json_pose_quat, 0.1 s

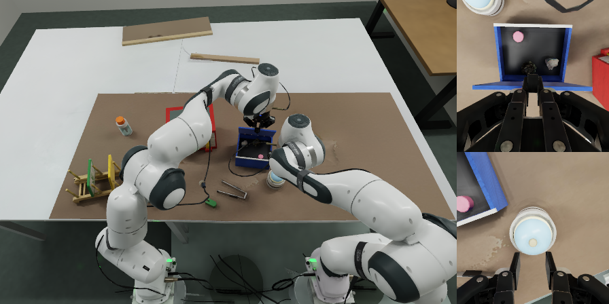R 358 -172 147, 0 0 -100, -46 -89 0, 33. L 510 -75 231, 3 0 -100, 12 99 1, 13. Camera -143 49 1130, 51 0 -86, 0 -100 -1
{"right": {"position": [0.358, -0.172, 0.147], "rotation": [0.001, 0.971, -0.238, 0.002], "gripper": 0.033}, "left": {"position": [0.510, -0.075, 0.231], "rotation": [0.015, 0.059, 0.998, 0.002], "gripper": 0.013}}

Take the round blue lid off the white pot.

{"right": {"position": [0.359, -0.174, 0.139], "rotation": [0.001, 0.972, -0.234, 0.001], "gripper": 0.034}, "left": {"gripper": 0.000}}
